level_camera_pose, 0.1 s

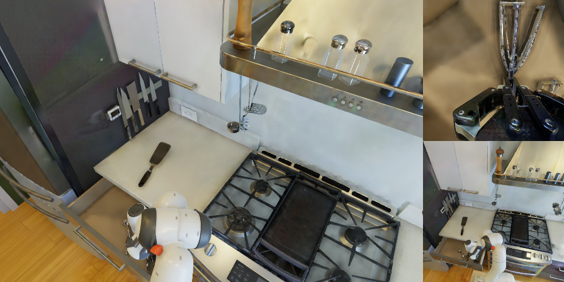R -308 1333 597, 0 100 -1, -92 0 -39, 9. Camera 1164, 0 70 71, 100 0 0
R423833399500600499408500461009

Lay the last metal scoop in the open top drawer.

R424833400500600500408500461000
